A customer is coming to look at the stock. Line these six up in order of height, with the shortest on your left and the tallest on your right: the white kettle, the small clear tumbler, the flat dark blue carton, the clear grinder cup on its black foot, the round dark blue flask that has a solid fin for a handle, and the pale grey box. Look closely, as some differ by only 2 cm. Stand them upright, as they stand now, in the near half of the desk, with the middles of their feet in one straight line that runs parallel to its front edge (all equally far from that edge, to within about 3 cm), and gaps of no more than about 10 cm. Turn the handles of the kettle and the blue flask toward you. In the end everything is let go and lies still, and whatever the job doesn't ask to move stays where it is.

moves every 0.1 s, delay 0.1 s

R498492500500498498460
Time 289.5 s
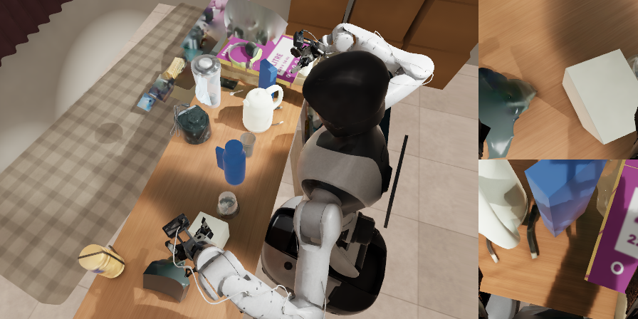C559 R556722512420559508510500599121e673693465 L455718314449561561576499565120e543729252

R496484500500497495460
R490467501500494492460
R487456502500492489478
R484449503500491489490
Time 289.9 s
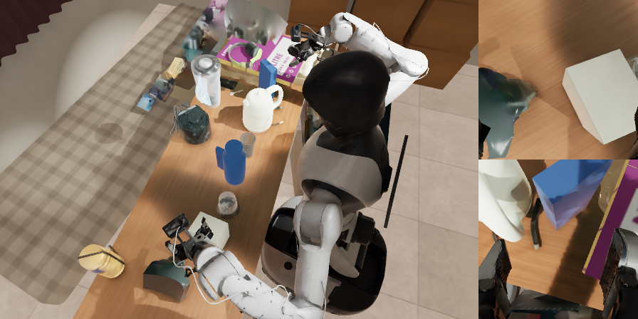C559 R555714512427568503504500600073e667692472 L455718314449561561576499565120e543729252

R483449502500490489500
R485460500499492493500e466456509
R489469501499494492500e478436490
R492485503501498493500e485456491
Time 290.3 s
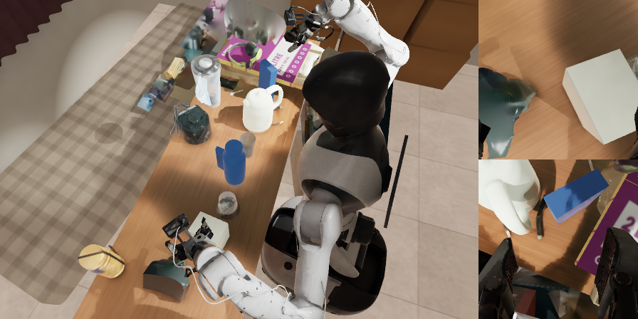C559 R551697512435576495493500600068e653688483 L455718314449561561576499565120e543729252

R496500502500500497500
R499503501
hold
hold
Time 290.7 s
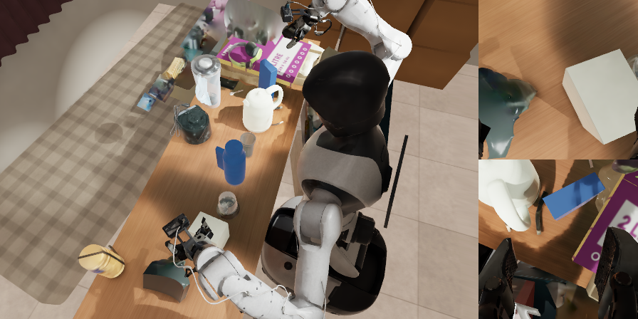C559 R549695513438578495492500600068e649678481 L455718314449561561576499565120e543729252

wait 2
R498506496502498496500e497494498
R493521485506493488500e489479494
R488542470509487477500e475463490
R487560458510482469500e460455488
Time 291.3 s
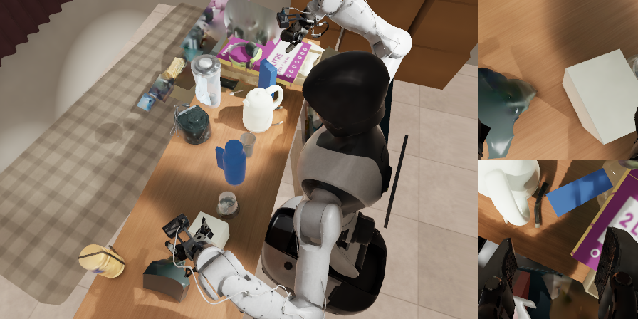C559 R547701509448585495485496599068e645673480 L455718314449561561576499565120e543729252

R490570453508479467500e449457488
R497566456505480470500e449468489
R502546470503487480500e463482493
R502520486501494491500e484493497
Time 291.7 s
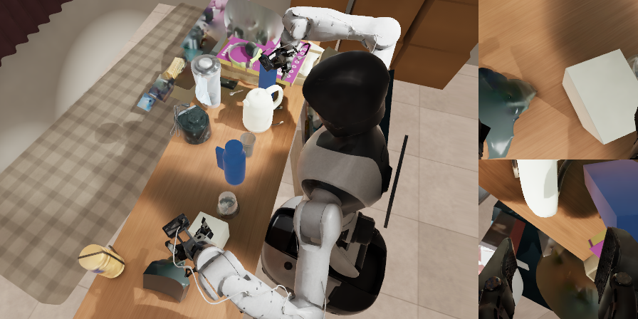C559 R544725492487599496458498591068e629659475 L455718314449561561576499565120e543729252

R501504497
hold
hold
hold
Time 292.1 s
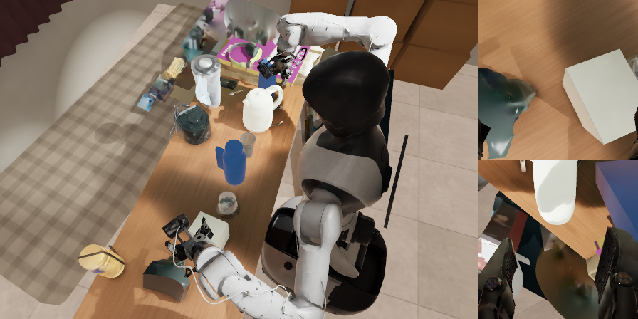C559 R545728490492600496454500589068e625658475 L455718314449561561576499565120e543729252

R497512499e497502503
R491540496e489507509
R490562492e483512514
R495554491e485511512
R500526495e493505506
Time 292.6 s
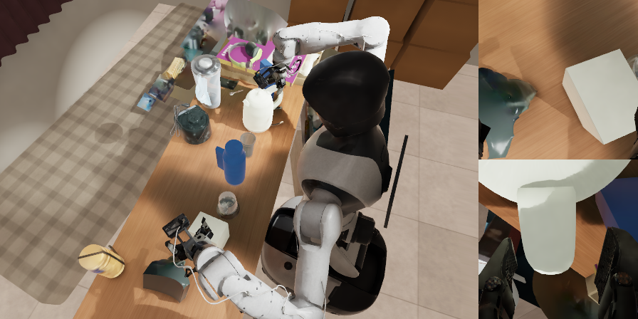C559 R541744488492600497454499589068e621660478 L455718314449561561576499565120e543729252

R501507499
hold
hold
hold
R500501500500500501460
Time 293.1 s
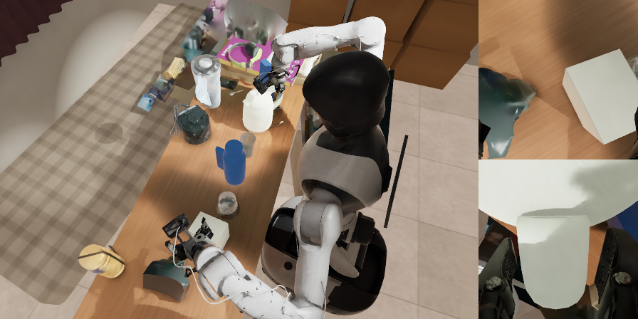C559 R541748487493600496454500589068e620661479 L455718314449561561576499565120e543729252

R500500500500500501460
R500499500500501500461
R500500500500500500479
R500500500500500500479
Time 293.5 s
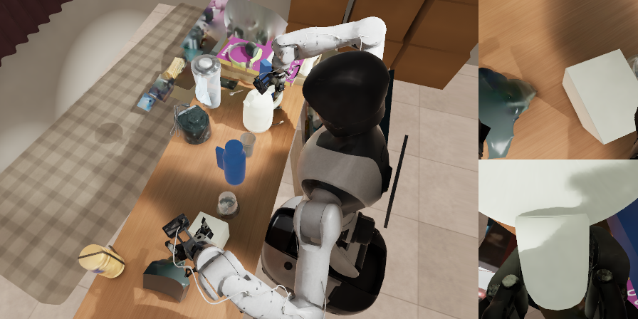C559 R541748488492600496455500589038e620661479 L455718314449561561576499565120e543729252

R500500500500500500479
R500493499
R500487497500501500490
R501482488500507501490
R501479480501512502490
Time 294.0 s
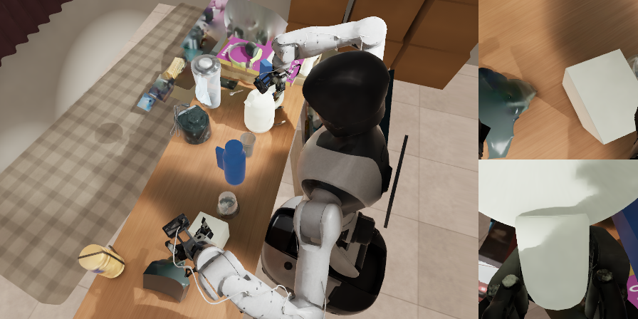C559 R542746486494600496457501590038e620660478 L455718314449561561576499565120e543729252

R503478476501512501490
R503479477501512501490
R501483482501509502490
R500487488501505502490e505487483
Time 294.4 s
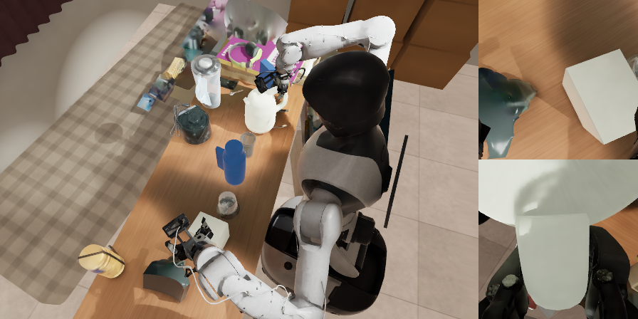C559 R544739477493600497474501597038e623655473 L455718314449561561576499565120e543729252

R499492494e502490487
R497494500
R497496501
R497496500
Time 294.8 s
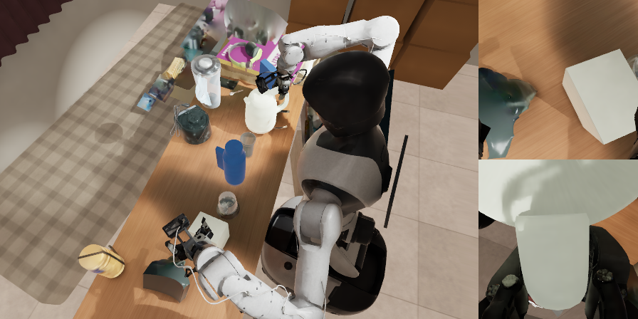C559 R545738475493600498477500597038e624652469 L455718314449561561576499565120e543729252

R497496500
R497496500
R497497501
R498498500
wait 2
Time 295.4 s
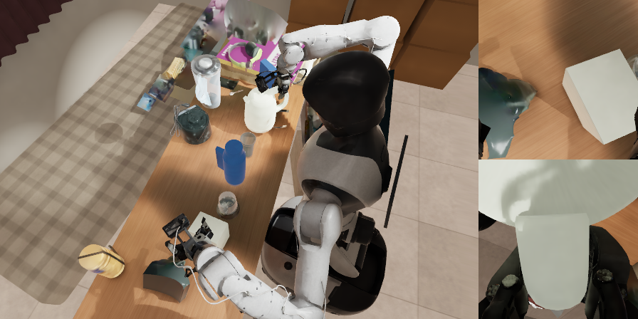C559 R544737475492600498477500597038e624652469 L455718314449561561576499565120e543729252

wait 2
R497500497499502501490e499499499
R491499489499508502490e495495494
R485499481498514502490e489490488
R482500476498518502490e484487484
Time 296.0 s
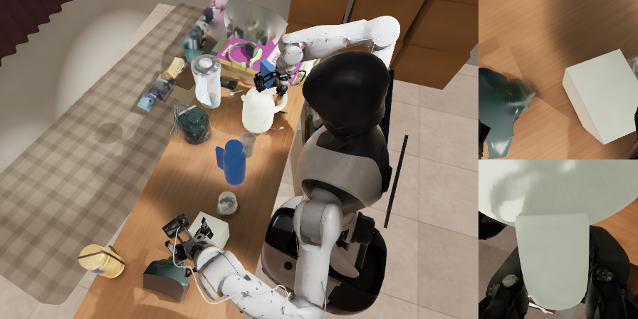C559 R541736472489599497486501599038e623651467 L455718314449561561576499565120e543729252

R482502476499522502490e482486481
R485504478501522501490e481487480
R490506481502520499490e481489481
R494507486502516498490e484492484
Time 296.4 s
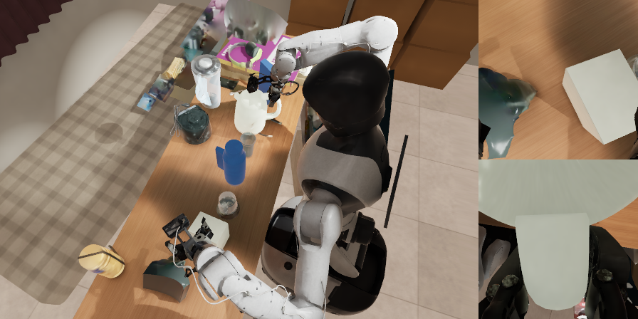C559 R534736462486599500518502598038e616645460 L455718314449561561576499565120e543729252

R497505493502509498490e489495490
R499503499501503499490e495498496
hold
hold
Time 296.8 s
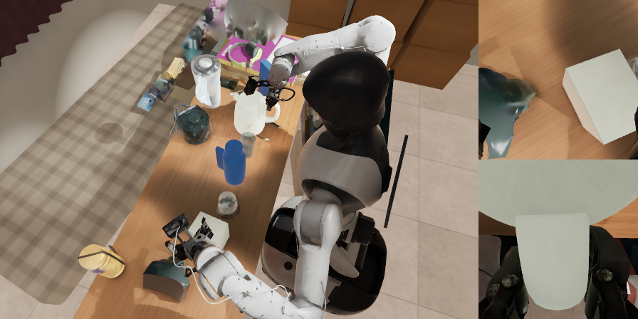C559 R533738459487599504530500596038e612643456 L455718314449561561576499565120e543729252

R501501501
R501501501
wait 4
R499506493500503500490e497500499
R500519480499509501490e492500498
R506528472500513500490e489500498
R511524478501510498490e490500498
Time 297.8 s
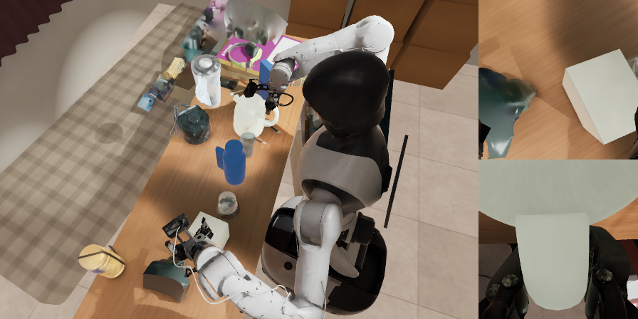C559 R532743455486599504540501592038e611643456 L455718314449561561576499565120e543729252

R507511490501503498490e495500499
R501502498
hold
hold
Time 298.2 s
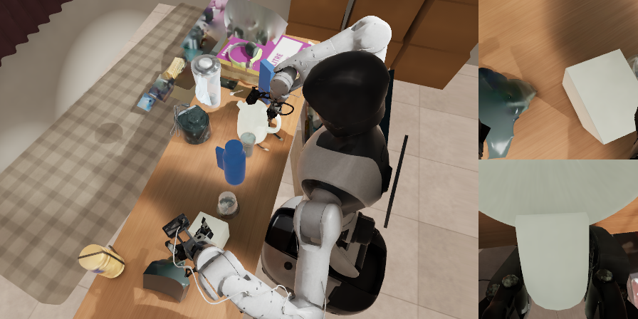C559 R535747451489599506545500589038e609643455 L455718314449561561576499565120e543729252

hold
R499499500500500500530
R499499500500500500530
R501501500500500500523
R503502499499500499505
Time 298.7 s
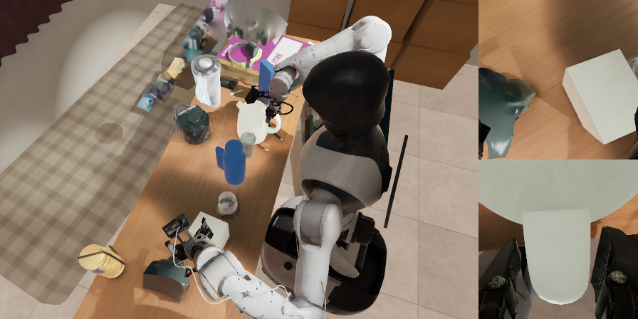C559 R534746451487599506545500589063e609643455 L455718314449561561576499565120e543729252

R503502499
R502501500
hold
R501495499
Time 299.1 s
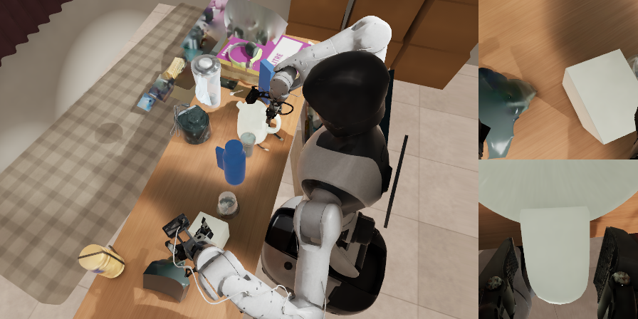C559 R534747451488599506545500589066e609643455 L455718314449561561576499565120e543729252

R502489499
R501477499
R502468499
R501464499501500501508
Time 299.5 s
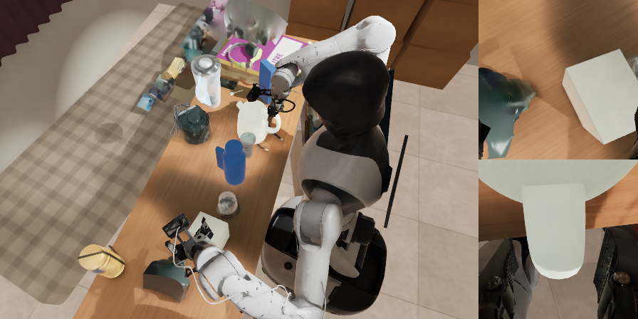C559 R536741450490599505545500589066e612642454 L455718314449561561576499565120e543729252

R501464498501500501508
R501472499501500502507
R500480500
R500490499
